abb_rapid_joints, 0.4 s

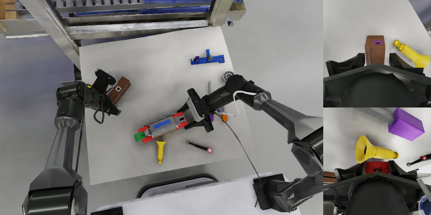R joints 16 113 -70 55 61 -116, 305 -35 22, -15 70 -70, -98 -20 1, 50. L joints -5 111 -83 -11 57 44, 414 229 35, 18 -17 -97, 69 72 0, 47. Camera 161 84 750, 27 -6 -96, -19 -98 1
T_ROB_R: MoveAbsJ [16.3,113.1,-69.6,55.0,60.5,-115.7], vmax, fine, tool0;
T_ROB_R: g_MoveTo 49.8;
T_ROB_L: MoveAbsJ [-4.9,110.6,-83.3,-10.5,56.8,43.7], vmax, fine, tool0;
T_ROB_L: g_MoveTo 46.6;

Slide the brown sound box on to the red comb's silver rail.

T_ROB_R: g_MoveTo 7.7;
T_ROB_L: MoveAbsJ [-5.3,112.0,-81.8,-11.4,54.4,44.3], vmax, fine, tool0;
T_ROB_L: g_MoveTo 45.6;
